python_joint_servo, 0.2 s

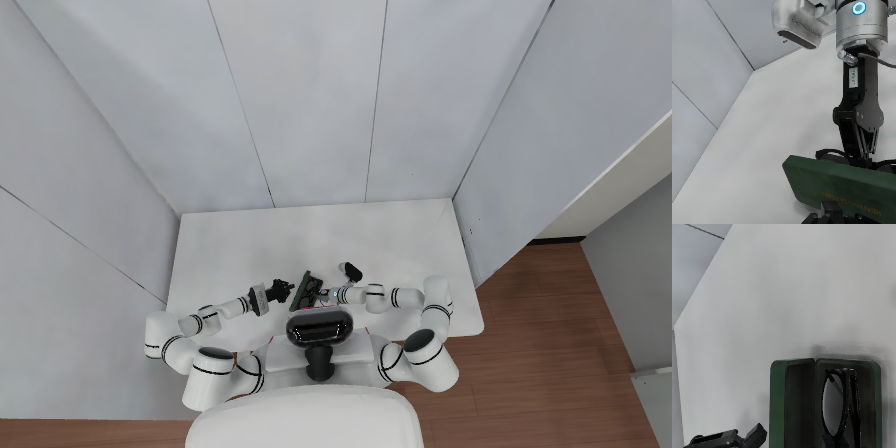R joints 42 100 -162 -76 -148 -9 291, 320 45 43, 29 67 -68, -26 -63 -73, 4. L joints -25 -83 165 64 155 -34 -171, 346 115 72, 44 -74 -50, -85 -16 -50, 0. Camera -107 -34 1363, 48 -3 -88, -7 -100 -1
right.servo_j([0.734, 1.749, -2.826, -1.327, -2.590, -0.158, 5.073])
right.gripper.move(0.004)
left.servo_j([-0.444, -1.440, 2.882, 1.113, 2.707, -0.591, -2.989])
left.gripper.move(0.000)

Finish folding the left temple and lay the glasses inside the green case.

right.servo_j([0.716, 1.790, -2.818, -1.281, -2.590, -0.144, 5.052])
right.gripper.move(0.018)
